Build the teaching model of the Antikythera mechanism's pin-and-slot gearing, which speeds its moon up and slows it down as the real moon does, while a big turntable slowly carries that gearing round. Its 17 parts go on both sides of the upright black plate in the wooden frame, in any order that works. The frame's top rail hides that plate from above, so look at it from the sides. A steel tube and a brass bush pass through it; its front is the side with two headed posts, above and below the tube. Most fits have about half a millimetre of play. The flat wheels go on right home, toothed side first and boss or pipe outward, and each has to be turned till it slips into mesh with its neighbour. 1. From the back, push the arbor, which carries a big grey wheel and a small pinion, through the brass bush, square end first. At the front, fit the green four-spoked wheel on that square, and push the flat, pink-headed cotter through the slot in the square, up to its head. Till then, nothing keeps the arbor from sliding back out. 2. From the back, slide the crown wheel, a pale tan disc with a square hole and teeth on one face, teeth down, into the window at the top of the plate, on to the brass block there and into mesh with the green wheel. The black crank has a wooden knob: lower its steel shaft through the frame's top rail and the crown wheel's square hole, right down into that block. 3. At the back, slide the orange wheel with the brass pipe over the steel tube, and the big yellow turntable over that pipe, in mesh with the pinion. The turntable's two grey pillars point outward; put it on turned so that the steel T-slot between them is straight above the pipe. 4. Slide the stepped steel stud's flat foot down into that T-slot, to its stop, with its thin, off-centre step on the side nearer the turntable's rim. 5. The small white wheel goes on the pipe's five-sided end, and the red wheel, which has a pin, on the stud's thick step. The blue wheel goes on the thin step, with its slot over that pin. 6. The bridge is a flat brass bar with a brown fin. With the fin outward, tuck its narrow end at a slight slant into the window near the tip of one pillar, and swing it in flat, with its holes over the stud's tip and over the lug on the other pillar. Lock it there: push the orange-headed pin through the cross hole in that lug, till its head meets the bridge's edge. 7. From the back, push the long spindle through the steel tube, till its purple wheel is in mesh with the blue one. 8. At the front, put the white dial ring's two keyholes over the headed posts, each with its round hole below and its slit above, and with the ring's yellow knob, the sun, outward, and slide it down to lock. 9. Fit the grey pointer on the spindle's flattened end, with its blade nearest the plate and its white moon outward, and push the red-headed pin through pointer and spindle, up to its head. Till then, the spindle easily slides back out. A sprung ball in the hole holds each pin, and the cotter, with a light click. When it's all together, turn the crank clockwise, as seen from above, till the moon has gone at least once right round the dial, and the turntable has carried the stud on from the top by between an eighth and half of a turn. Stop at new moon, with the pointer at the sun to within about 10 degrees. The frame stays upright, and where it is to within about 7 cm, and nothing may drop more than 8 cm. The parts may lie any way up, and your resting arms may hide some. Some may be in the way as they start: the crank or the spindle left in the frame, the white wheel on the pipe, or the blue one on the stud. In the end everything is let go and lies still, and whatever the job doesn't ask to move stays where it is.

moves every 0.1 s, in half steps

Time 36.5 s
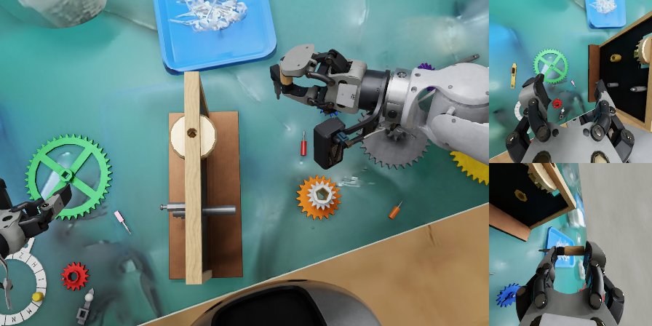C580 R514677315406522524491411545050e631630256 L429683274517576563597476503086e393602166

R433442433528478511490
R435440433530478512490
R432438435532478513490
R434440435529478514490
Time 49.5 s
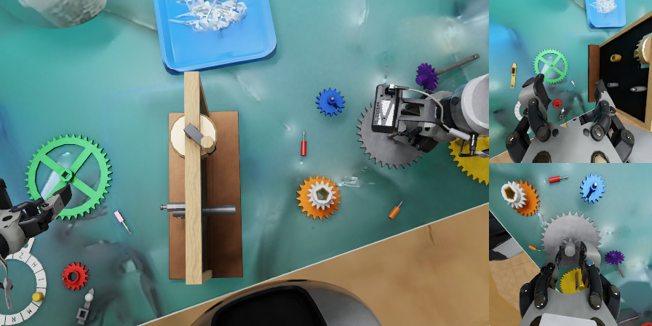C580 R569713305461592507516499599033e640622247 L429683274517576563597476503086e393602166

R498506499500500500467
R498502499500500500467
R501502498500500500479
R501502498500500500481
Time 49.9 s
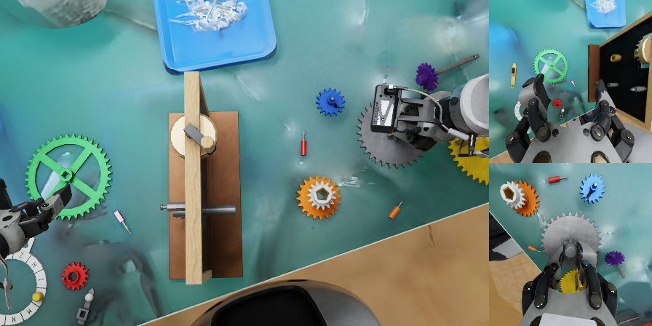C580 R569714305461592507516499599020e640622247 L429683274517576563597476503086e393602166

R501502498498500499481
R499502498498500499481
R499502498
R501502498
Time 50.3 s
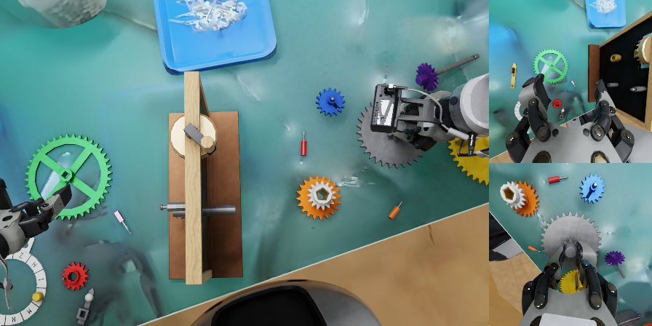C580 R569714305461592507516499599020e640622247 L429683274517576563597476503086e393602166

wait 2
R499476498
R499450498
R481442503493508511490
R467450506488518522490
